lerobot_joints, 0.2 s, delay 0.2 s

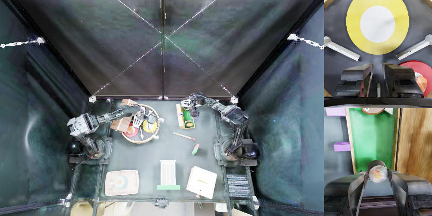R joints -54 18 14 11 53 -155, 326 -189 52, -1 16 -99, -10 98 16, 29. L joints 31 6 19 0 64 47, 187 163 114, 0 -1 -100, -96 28 0, 13. Camera -221 -1 1245, 42 1 -91, 1 -100 0
{"right_j1.pos": -54.0, "right_j2.pos": 18.1, "right_j3.pos": 13.6, "right_j4.pos": 10.5, "right_j5.pos": 52.7, "right_j6.pos": -155.1, "right_grip.pos": 47, "left_j1.pos": 31.3, "left_j2.pos": 6.0, "left_j3.pos": 19.4, "left_j4.pos": -0.3, "left_j5.pos": 63.8, "left_j6.pos": 46.5, "left_grip.pos": 20}

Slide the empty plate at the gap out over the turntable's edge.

{"right_j1.pos": -53.9, "right_j2.pos": 19.5, "right_j3.pos": 14.1, "right_j4.pos": 10.6, "right_j5.pos": 51.0, "right_j6.pos": -155.3, "right_grip.pos": 36, "left_j1.pos": 31.3, "left_j2.pos": 6.9, "left_j3.pos": 20.1, "left_j4.pos": -0.3, "left_j5.pos": 62.4, "left_j6.pos": 46.5, "left_grip.pos": 19}
